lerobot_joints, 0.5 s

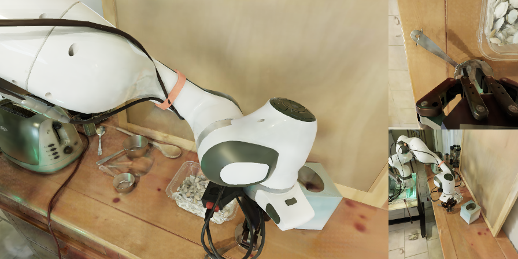R joints -52 36 -5 -90 2 126 30, 392 -574 34, -2 2 -100, 100 6 -2, 21. Camera 78 -567 528, 75 34 -57, 44 -90 4
{"j1.pos": -51.9, "j2.pos": 36.4, "j3.pos": -4.6, "j4.pos": -89.9, "j5.pos": 2.1, "j6.pos": 125.6, "j7.pos": 30.1, "grip.pos": 24}

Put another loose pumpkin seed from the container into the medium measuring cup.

{"j1.pos": -51.9, "j2.pos": 36.5, "j3.pos": -4.6, "j4.pos": -90.2, "j5.pos": 2.1, "j6.pos": 127.6, "j7.pos": 30.1, "grip.pos": 23}
